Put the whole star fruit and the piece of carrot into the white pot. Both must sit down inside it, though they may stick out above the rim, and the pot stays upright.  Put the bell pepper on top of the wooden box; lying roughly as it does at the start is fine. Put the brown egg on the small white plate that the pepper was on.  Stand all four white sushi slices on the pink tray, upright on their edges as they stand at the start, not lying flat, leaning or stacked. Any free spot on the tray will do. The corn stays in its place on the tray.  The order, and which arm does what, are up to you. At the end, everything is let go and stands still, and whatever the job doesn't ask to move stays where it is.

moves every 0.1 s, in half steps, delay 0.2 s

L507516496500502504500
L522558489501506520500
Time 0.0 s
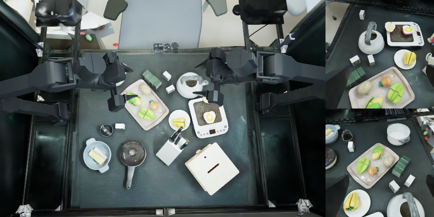C578 R529676314422562508511500599086 L478674311574566514520498402086

L538612477502510539500
L541656465507516555500
L529678455508520563500
L511682450511522564500
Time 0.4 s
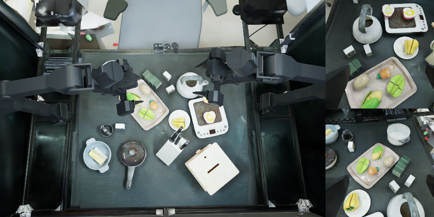C578 R529676314422562508511500599086 L483689308561578511515502401086

L495664453512520556500
L486630462511518546500
L487582478508512530500
L494532492503506512500
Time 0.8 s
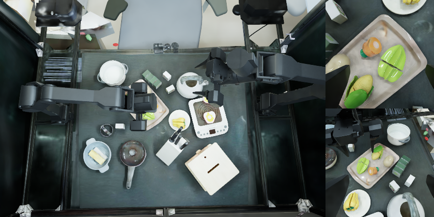C578 R529676314422562508511500599086 L485723298526596512498513401086

L497506499
hold
hold
hold
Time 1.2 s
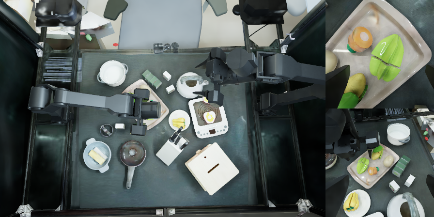C578 R529676314422562508511500599086 L483731296518597513493515401086

hold
L504526503
L504576509
L499592512501502502500
L496554506
L501512502
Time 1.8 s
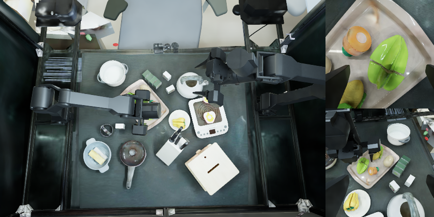C578 R529676314422562508511500599086 L484740297518597513492515401086

hold
hold
hold
L499500498500500500460
L500500500500500500460
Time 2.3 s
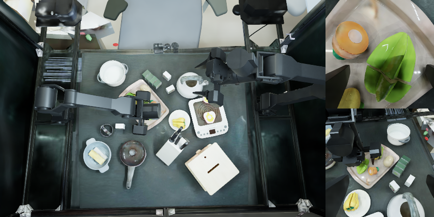C578 R529676314422562508511500599086 L483744298518597513491515402086

L500498500500500500460
L500498500500500500470
L500498500500500500475
L500498500500500500476
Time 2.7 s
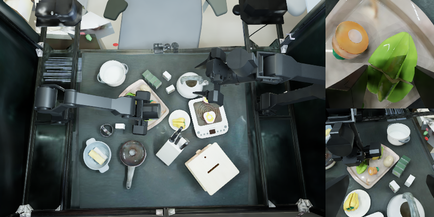C578 R529676314422562508511500599086 L483744298518598513491515402045

L500488500500500500476
L502478499
L500470500
L500468500
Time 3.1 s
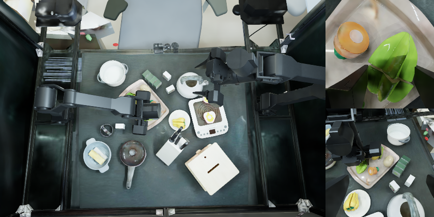C578 R529676314422562508511500599086 L483742298518598513491515402044

L498482501
L500482500
L499476498
L500470500
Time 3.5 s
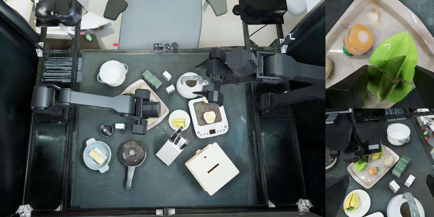C578 R529676314422562508511500599086 L483737298518598513491515402044

L500470500
L500470500
L500470500
L500482500
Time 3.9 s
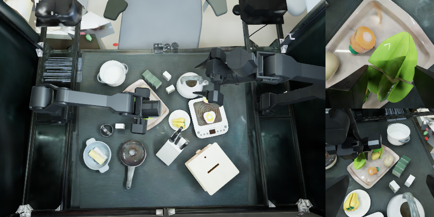C578 R529676314422562508511500599086 L484732298518598513491515402044

L500494500
hold
hold
hold
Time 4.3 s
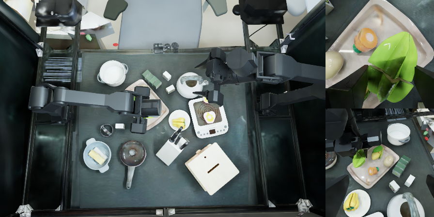C578 R529676314422562508511500599086 L484729298518597513491515402044

L497500504
L492500520500502504490
L483500537501506511490
L476498556503510514490
L466496568502512517490
L454496578499514521490
L445494583498516523490
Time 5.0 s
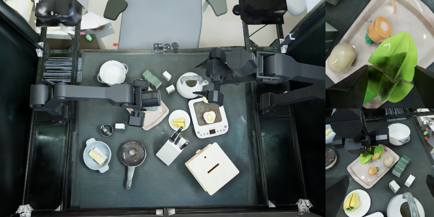C578 R529676314422562508511500599086 L480728306511598513486515402044

L437492585494516525490
L431490581491516522490
L424488577488518521490
L423488569486518520490
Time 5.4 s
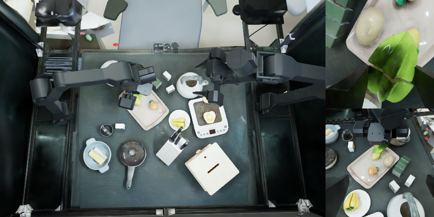C578 R529676314422562508511500599086 L469727323497599510474509404044

L421484561482518518490
L425484550480516514490
L429486542481514511490
L437488531484512508490
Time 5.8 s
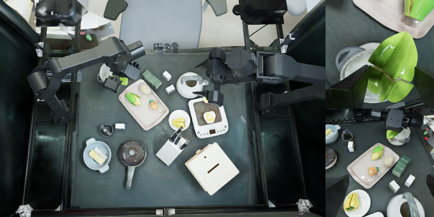C578 R529676314422562508511500599086 L453724337485599500463494407044

L447488524485510505490
L463490516488508503490
L479494508494504501490
L492500502
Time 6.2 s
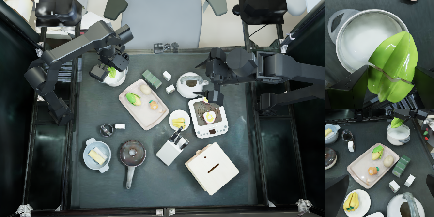C578 R529676314422562508511500599086 L442721343480598491456483412044

hold
hold
hold
hold
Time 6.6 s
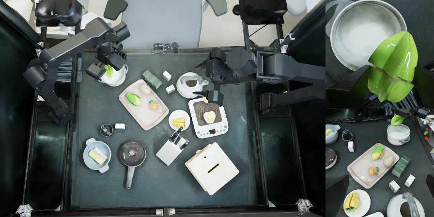C578 R529676314422562508511500599086 L440721344479597489455480413043

L501512502
L504540505
L505574502
L504594498
L500588496
L500560496
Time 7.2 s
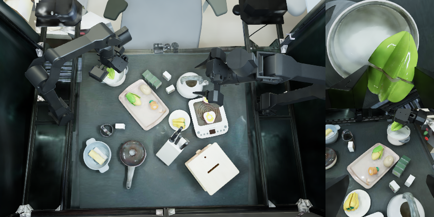C578 R529676314422562508511500599086 L440731344479597489455480413043

L499526498
L500506500
hold
hold
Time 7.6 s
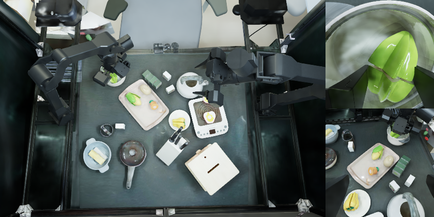C578 R529676314422562508511500599086 L440741343480597489455481413043

hold
L500504500
L499508498
L500510500
L500510500
L500508500
L500506500
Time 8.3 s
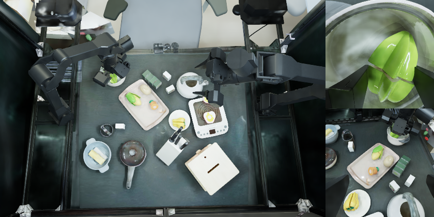C578 R529676314422562508511500599086 L440742343479597489455480413043

hold
hold
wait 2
L499502498498500501516
L499500498498500501516
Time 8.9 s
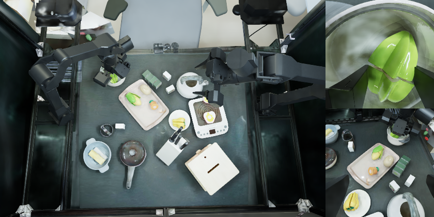C578 R529676314422562508511500599086 L440743343479597489455481413043

L500500500498500501515
hold
L503488501
L500476500
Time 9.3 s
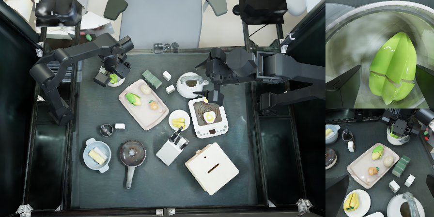C578 R529676314422562508511500599086 L440743343479597488455480413058

L500468500
L498468501
L501468502
L500470500
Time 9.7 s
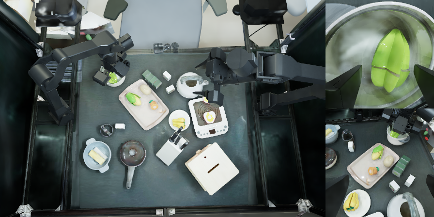C578 R529676314422562508511500599086 L440739343479597488455480413058

L500470500
L500468500
L500480500
L500480500
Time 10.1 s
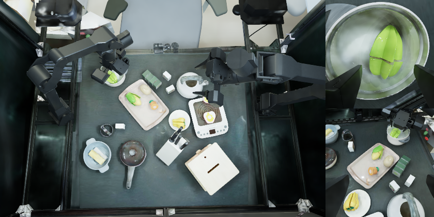C578 R529676314422562508511500599086 L441733344479597488455480413058

L500476500
L500480500
L500492500
hold
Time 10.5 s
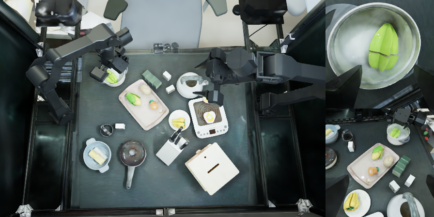C578 R529676314422562508511500599086 L441729344479597488455479413058

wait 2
L513500498502504499500
L545500491506514499500
L591500476510530497500
L630502456513542496500
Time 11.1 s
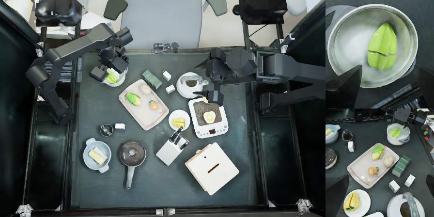C578 R529676314422562508511500599086 L442728343479597489453480414058

L651506430516550492500
L656508405518552491500
L648508383515550490500
L624508377513546489500
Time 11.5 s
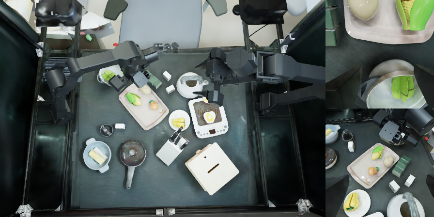C578 R529676314422562508511500599086 L468730332482598504429490430058

L589508392509536491500
L552506430506522495500
L522502472503508496500
L503500496
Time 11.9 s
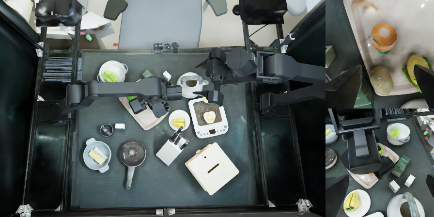C578 R529676314422562508511500599086 L490732309491598516411499454058

hold
hold
hold
hold
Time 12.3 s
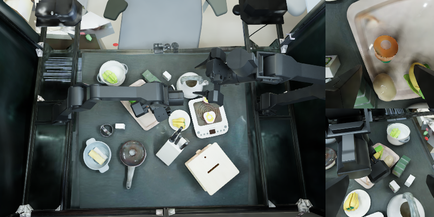C578 R529676314422562508511500599086 L492732307492598517411501455058

L503528501
L504580503
L500594500
L500556500
L503512501
hold
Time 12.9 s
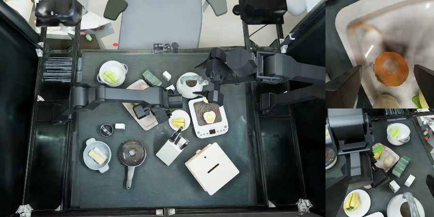C578 R529676314422562508511500599086 L492745307493598517411501455058

hold
hold
hold
L500500500500500500462
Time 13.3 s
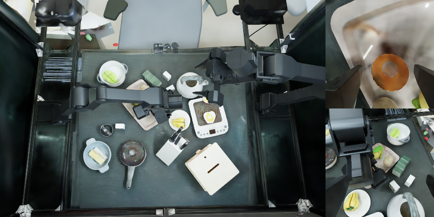C578 R529676314422562508511500599086 L492745307492598517411501455058

L500500500500500500462
L499500498500500500476
L498500501500500500491
L498488501500500500492
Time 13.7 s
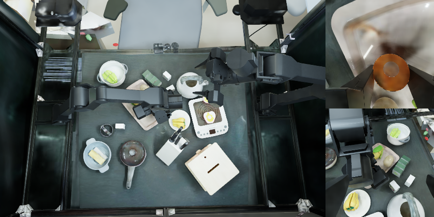C578 R529676314422562508511500599086 L492745307492598517411501455030

L500474500500500500492
L502478499
L500478500
L500476500
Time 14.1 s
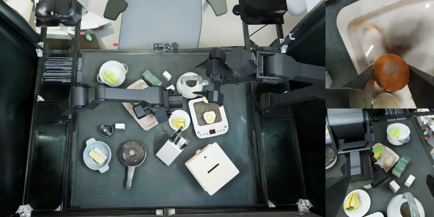C578 R529676314422562508511500599086 L492743307492598517411501455029

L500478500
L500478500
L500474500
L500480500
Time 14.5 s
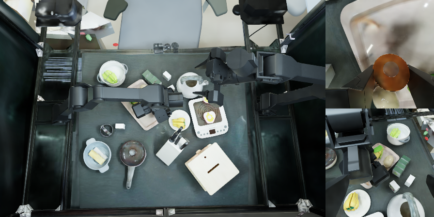C578 R529676314422562508511500599086 L492738307492598517411501455029

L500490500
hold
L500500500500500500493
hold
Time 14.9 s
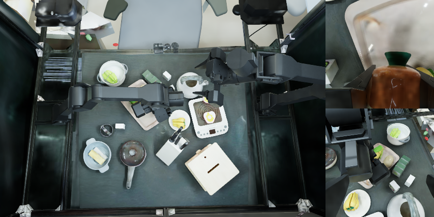C578 R529676314422562508511500599086 L492735307492598517411500455022

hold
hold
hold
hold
